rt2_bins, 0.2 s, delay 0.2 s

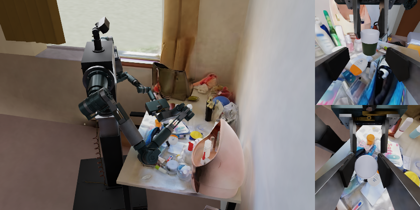R 378 -127 188, -18 62 -76, 96 27 -1, 37. L 371 -85 158, 25 -93 -27, -96 -26 0, 63. Camera 149 -1369 1162, 11 82 -56, 99 -14 0

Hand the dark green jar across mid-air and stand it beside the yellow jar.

0 128 128 128 128 128 128 153 131 116 125 128 127 128 58
